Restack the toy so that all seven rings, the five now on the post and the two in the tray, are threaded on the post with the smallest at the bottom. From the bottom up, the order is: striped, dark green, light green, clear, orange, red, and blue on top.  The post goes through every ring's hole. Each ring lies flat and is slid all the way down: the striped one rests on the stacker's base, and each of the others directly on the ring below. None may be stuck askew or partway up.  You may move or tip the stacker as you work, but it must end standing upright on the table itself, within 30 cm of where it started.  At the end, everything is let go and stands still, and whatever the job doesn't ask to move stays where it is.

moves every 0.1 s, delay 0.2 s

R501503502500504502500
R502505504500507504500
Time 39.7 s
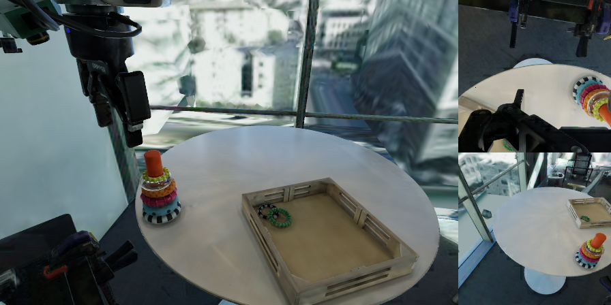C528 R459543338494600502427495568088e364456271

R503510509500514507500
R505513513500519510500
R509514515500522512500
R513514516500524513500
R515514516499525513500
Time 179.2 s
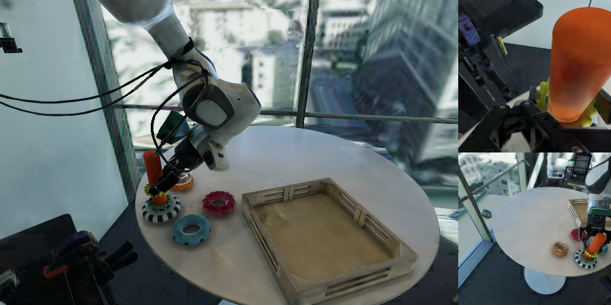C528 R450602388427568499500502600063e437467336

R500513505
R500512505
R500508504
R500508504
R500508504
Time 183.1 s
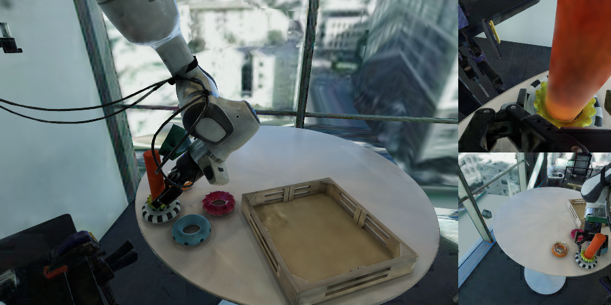C528 R450610389427568500501501600083e440472339

hold
R508493500
R516486500
R526477500
R534469500
R535473512499499500500
R535480523498499498500
R526489522497499498500
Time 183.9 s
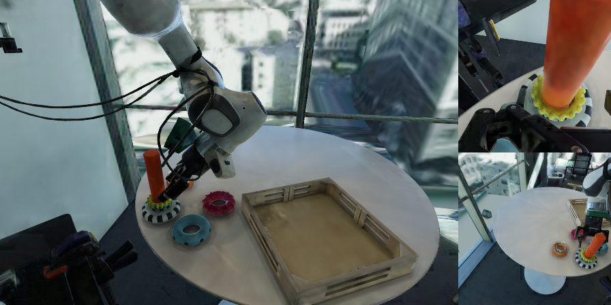C528 R455605391428569503502499600083e440470338

R521497529496499497500
R518504535495498497500
R518509541495498496500
R519513545495499495500
R521515547495499494500
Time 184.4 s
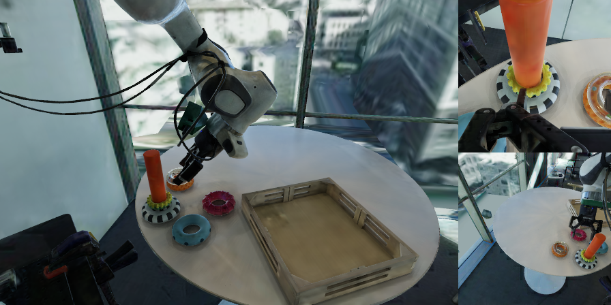C528 R464599401432573504502496600083e439471339

R522516544495500494500
R519515532495500496500
R514521525496500497505
R512525519496500498505
R510527516496500498500
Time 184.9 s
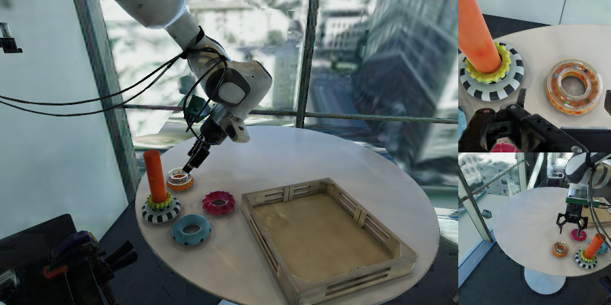C528 R467600415437578503501497600084e440476345

R508527515496500498500
R507521512496500499500
R506519509496500499500
R506518506497500499500
R505518504497500500500
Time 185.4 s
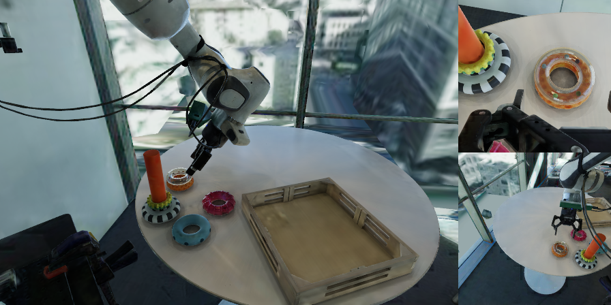C528 R468606420439579502501498600088e441481349

R504519503497500500500
R503519503497500500500
R503519504497500500500
R504516504
R504513504
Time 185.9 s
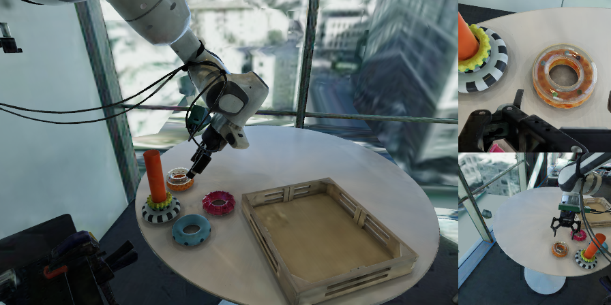C528 R468609420439579502501498600088e442483350

R505510504
R505509504
R505509503
R505509503
R504508503
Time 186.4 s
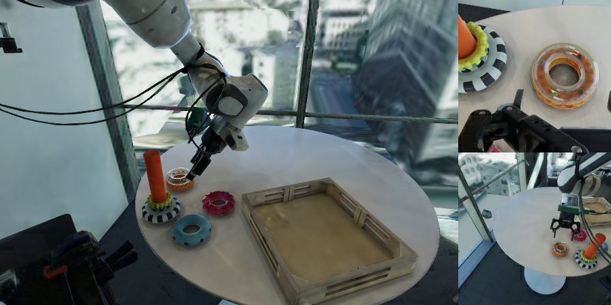C528 R468611421439580502501499600088e442484350

R503506502
R502503501
hold
R501497498
R500495498
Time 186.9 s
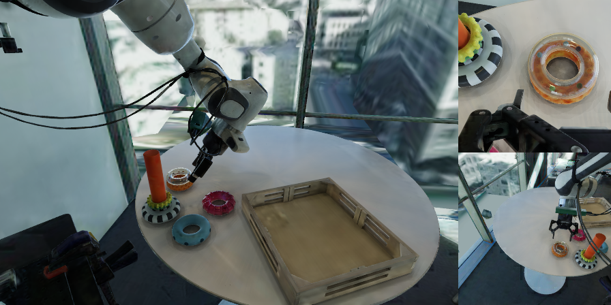C528 R469614422440580500501501600088e443487352

R499496498
R498497498
R497498499
R498498499
R498499499
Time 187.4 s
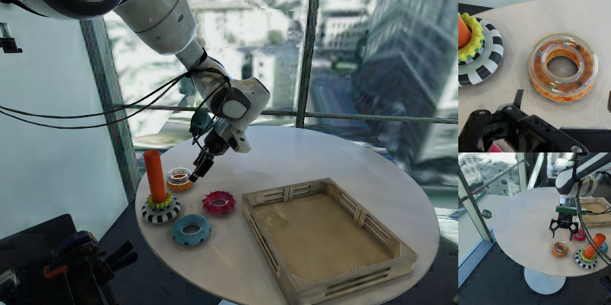C528 R469613422439579500501501600088e444487351

R499499498
R499499498
R495504499
R491509499
R488513499
R487517500
R490516501
R492514502
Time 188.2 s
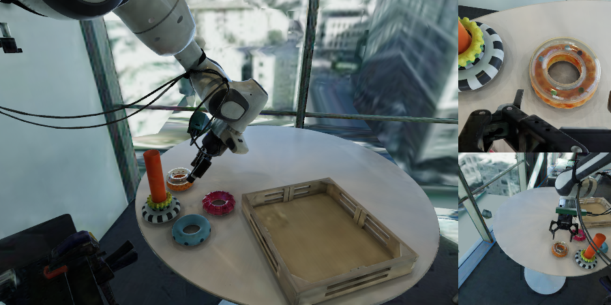C528 R467614421438579499501501600088e444487351

R493512503
R492510503
R492509503
R491508503
R491507503
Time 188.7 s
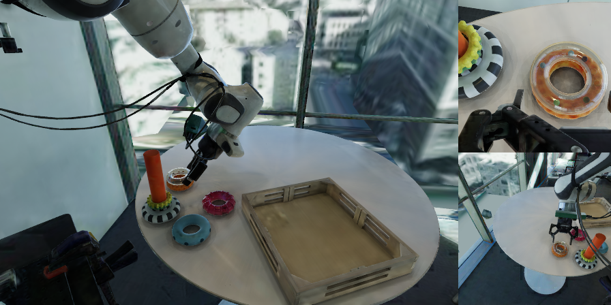C528 R464617421438578499500502600088e443488352

R490505502501502498500
R490504502501502498500
R492503502501502498500
R494501502501502498500
R496500502502502498500
